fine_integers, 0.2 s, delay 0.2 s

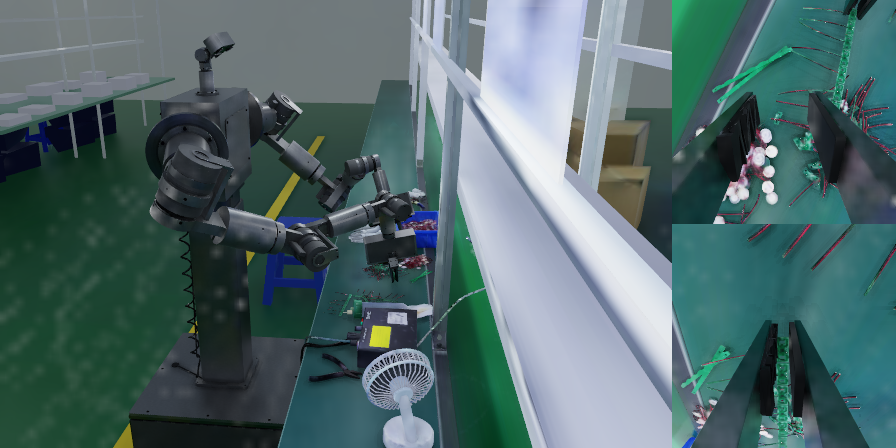R 522 34 44, 14 20 -97, -97 -17 -17, 7. L 532 176 112, 30 -37 -88, -89 -44 -12, 31. Camera 513 -1777 891, -10 93 -34, 99 10 0
52152,3405,4421,-22331,18515,307,742,53157,17595,11200,24411,-15665,7069,3087

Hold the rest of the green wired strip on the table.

52145,3398,4413,-22320,18522,314,225,51308,10830,7382,21699,-18061,7721,2986
